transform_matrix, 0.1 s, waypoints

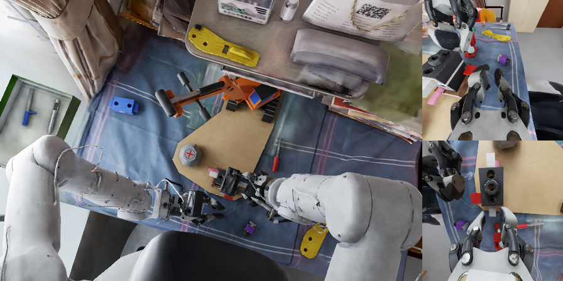R 295 -71 85, 4 47 -88, 100 -8 0, 29. L 206 -23 59, 15 -97 -18, -99 -15 0, 11. Camera 218 8 1192, 16 4 -99, 27 -96 0
right matrix: 0.071 0.997 0.042 0.295 0.880 -0.083 0.468 -0.071 0.470 0.004 -0.883 0.085; gripper: 0.029
left matrix: 0.028 -0.989 0.146 0.206 -0.176 -0.149 -0.973 -0.023 0.984 0.002 -0.178 0.059; gripper: 0.011

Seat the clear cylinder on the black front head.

right matrix: 0.067 0.997 0.038 0.295 0.881 -0.078 0.466 -0.085 0.468 0.002 -0.884 0.107; gripper: 0.032
left matrix: 0.032 -0.989 0.144 0.206 -0.182 -0.147 -0.972 -0.023 0.983 0.005 -0.185 0.058; gripper: 0.009
